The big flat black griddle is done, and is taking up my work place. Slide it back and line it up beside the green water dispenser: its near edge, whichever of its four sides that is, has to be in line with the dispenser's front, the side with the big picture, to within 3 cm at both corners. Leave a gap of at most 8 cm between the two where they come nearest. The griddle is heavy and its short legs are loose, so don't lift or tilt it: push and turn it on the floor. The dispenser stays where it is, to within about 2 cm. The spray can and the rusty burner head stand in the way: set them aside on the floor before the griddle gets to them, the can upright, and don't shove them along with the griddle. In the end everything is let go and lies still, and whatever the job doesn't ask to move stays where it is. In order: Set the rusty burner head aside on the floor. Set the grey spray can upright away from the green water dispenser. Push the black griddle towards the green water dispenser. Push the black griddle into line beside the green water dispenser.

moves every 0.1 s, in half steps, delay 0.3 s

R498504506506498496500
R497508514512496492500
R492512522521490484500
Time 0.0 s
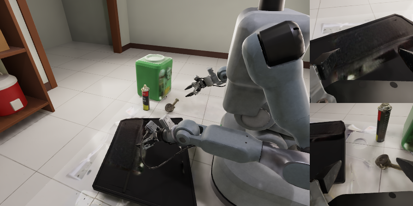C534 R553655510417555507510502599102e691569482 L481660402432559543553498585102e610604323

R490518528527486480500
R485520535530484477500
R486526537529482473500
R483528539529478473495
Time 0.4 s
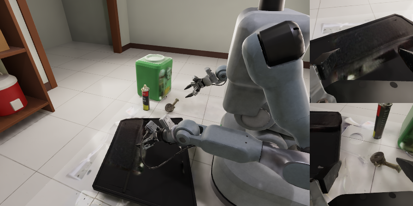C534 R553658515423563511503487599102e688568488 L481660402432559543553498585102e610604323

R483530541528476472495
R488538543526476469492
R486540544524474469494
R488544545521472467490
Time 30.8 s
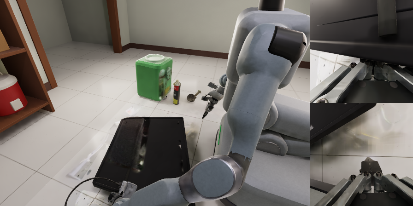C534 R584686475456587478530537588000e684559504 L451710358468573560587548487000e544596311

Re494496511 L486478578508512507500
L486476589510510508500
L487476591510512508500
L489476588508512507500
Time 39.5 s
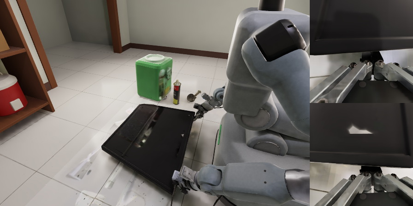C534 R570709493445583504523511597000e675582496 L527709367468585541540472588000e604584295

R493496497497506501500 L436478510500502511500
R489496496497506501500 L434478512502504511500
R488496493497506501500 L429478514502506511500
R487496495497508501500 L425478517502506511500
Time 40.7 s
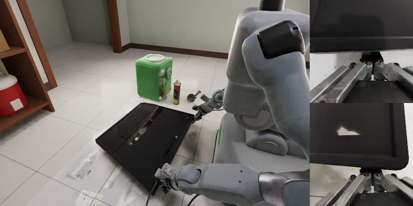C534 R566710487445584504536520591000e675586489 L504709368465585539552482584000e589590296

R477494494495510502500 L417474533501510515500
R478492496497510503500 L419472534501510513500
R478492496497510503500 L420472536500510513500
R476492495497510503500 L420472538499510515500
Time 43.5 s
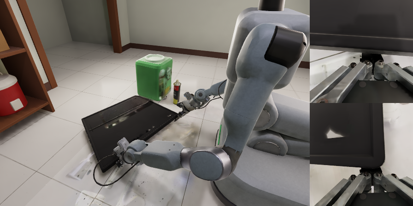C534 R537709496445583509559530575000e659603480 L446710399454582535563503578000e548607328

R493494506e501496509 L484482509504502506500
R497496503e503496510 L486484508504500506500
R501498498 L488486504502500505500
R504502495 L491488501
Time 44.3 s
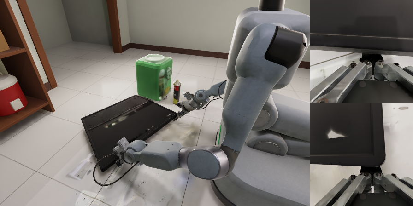C534 R536709497443581512559530575000e658603481 L445710400452580536563503577000e547607328

R503502497 L493494497
R503502497 L494494500
L494494500
L494494500
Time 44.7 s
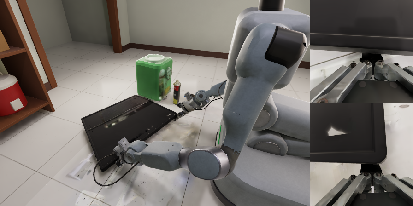C534 R537709496443582512559530575000e659603480 L445709400452580536563503577000e547607327

L494494500
L496494500
L496496500
L497496503
L497496503
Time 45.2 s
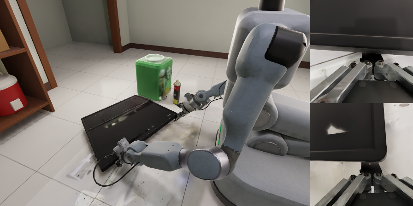C534 R537709496443582512559530575000e659603480 L445709400452580536563503577000e547607327

L497496503
L497496501
L497496501
L497498501
L497498501
L497498501
L497498501
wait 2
R486500497 L494496504
R472498494502498501500 L490496509
R470494495 L488492510
R477494500 L486488514
R478492502 L486484516
R473488505 L486484520
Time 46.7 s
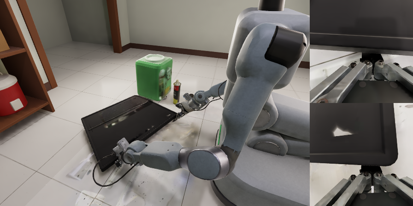C534 R534709494443581512558530575000e657604480 L444709400452580536563503578000e547606328

R469486508 L488484521
R466482511 L491484524
R467482520 L492488527
R467482526504504506500 L491490531
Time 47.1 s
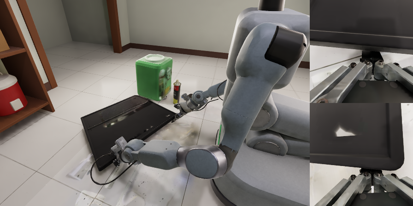C534 R532709492445583511558529576000e654606479 L441707400451580535562504578000e545606328

R465480532504504506500 L489494534
R466480534505502504500 L489496534
R464482540505502504500 L489496536504502501500
R462482544504504506500 L487496540
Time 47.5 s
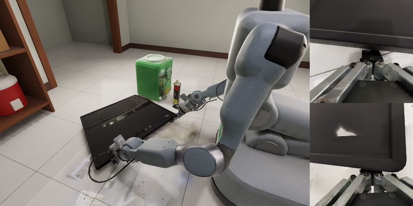C534 R529709492445583511559529575000e652607479 L438706402451580535562504578000e544606330

R459480547506504507500 L484496543e474496524
R455480552506504507500e471502526 L480496548e471494527
R452480555507504505500e468502529 L475494550
R451478558507502505500 L474496552504502501500
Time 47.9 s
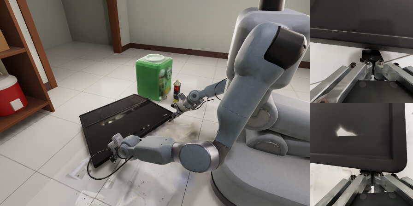C534 R526710496445583512559528576000e649608481 L435706406451580535562504578000e540606335

R449480558507502505500 L472496553
R450480560507502505500 L474498552
R447478561507502505500 L476498549
R449476562507502505500 L477500545504502501500
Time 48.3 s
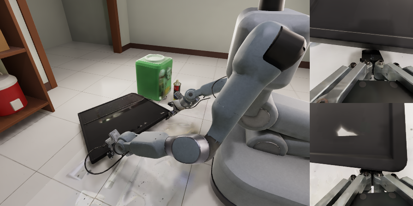C534 R520709503445583514560526576000e643609484 L430706413450579536562504578000e535605341

R451476563509502505500 L487504536
R452474565509500505500 L497508525504498500500
R454474566511498506500 L508512520503496497500
R455470571511498506500 L513512518504494495500
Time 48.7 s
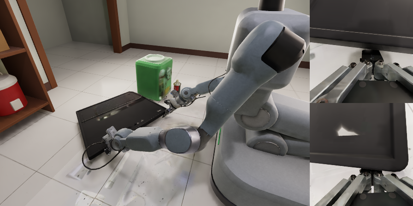C534 R514709510446582516560524577000e637609487 L424706420449578537562503578000e531604349

R453470570511496506500e464486544 L515510516
R450470571513494505500e464484546 L518510515
R448470570513494505500 L521512518
R448470566513494505500 L522512521
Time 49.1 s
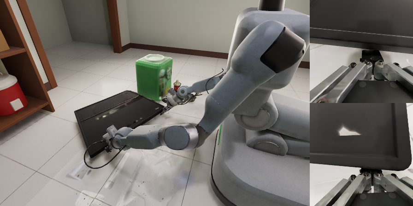C534 R510709517446582517557521579000e633609491 L425707423449577537560501580000e531604352

R450470567513494505500 L521512523
R448470566513494505500 L523510524e499498504
R448470564513494505500 L522510521e497498501
R447468561513494505500 L520508520
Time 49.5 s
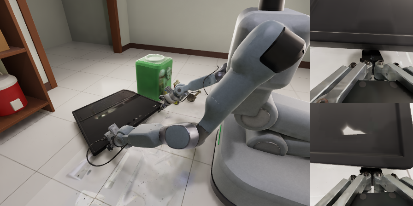C534 R505709528446582520552514584000e625606498 L427707427449577537559500581000e531605354

R449470558511494504500 L516508519
R449468556511494506500e462482528 L516508521
R451468552511496506500 L514506520
R453470546511496506500 L510506519501500498500
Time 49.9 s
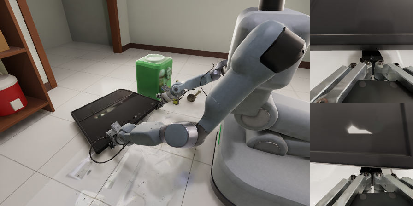C534 R501710535446581522548508587000e620605501 L428707430449577537559500581000e531605355

R454470538508496507500 L507504515
R456470533506498507500 L503504514501498496500
R466474523504500508500 L505504508
R473476516504500508500 L507504503
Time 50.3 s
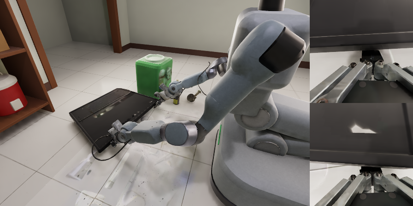C534 R497709542446581524544503590000e614603504 L430707434449577538559499581000e531605357

R492486504504500508500 L514508497e497498484
R508496495502500507500 L521510491e502500477
R527492484 L537506480
R548492480 L556504470
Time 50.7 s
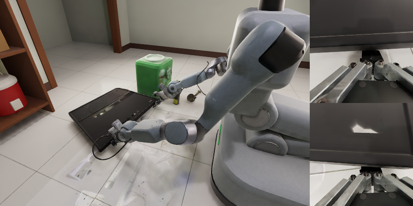C534 R496709543445580524544502590000e613603505 L430707435449577538558498582000e532605357

R557468472502500501534 L574488461497500497534
R557444468500500500534 L581470460498500495534
R546422468500500500540 L575448470500502496540
R538412473501498503540 L565436475499502497540
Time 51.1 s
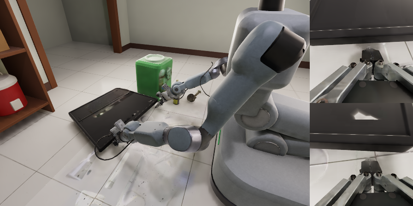C534 R502708540443578525544503590003e622602505 L435704432448576538558499582003e535606349

R525416477501498503540e558462528 L554442480499502497540e519486432
R523428483499500502540e543462529 L549452484500502496540e507482441
R509458488499498502538 L536484488497504497537
R503486497500498500525 L529510496497504497524
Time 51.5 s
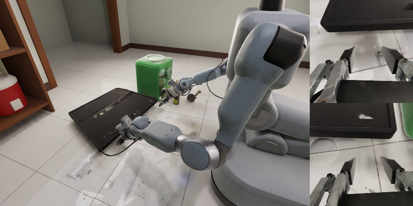C534 R513692534444579525544502590064e637597508 L446688425447576538556498583064e543607333

R500498504503500499512 L522526491496502494512
R500498504 L519526488496502494500
L519526488496502494500
L519526490495502496500
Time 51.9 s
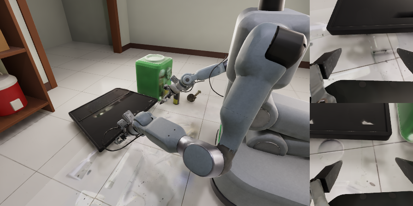C534 R514687532443578525543503590101e641594511 L448683425447576539557498582101e544605328

L515520493
L510514495
L505506498
L503504499
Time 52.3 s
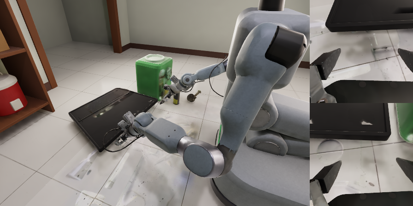C534 R514687532443578525543502590101e641594511 L449685424449577538558498581101e544605327

hold
hold
hold
hold
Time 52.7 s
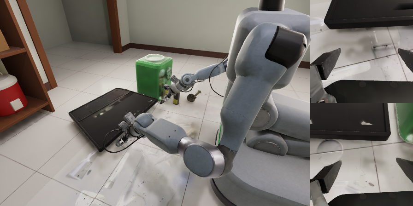C534 R514687532443578526543502590101e641594511 L450686424449577538558498581101e544605327

hold
hold
hold
hold
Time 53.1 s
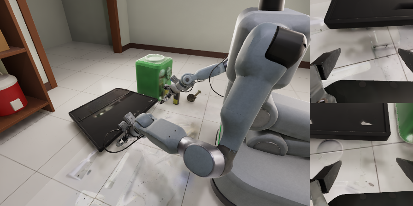C534 R514687533443578526543502590101e641594511 L450686424449577538558498581101e544605327

hold
hold
hold
hold
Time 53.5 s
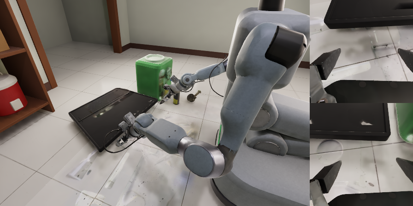C534 R514687533443578526543502590101e641594511 L450686424449577538558498581101e544605327

hold
hold
hold
hold
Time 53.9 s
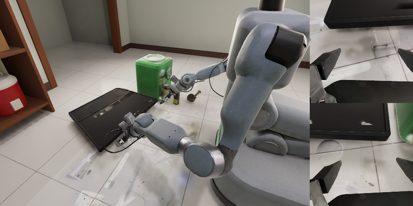C534 R514687533443578526543502590101e641594511 L450686424449577538558498581101e544605327

done
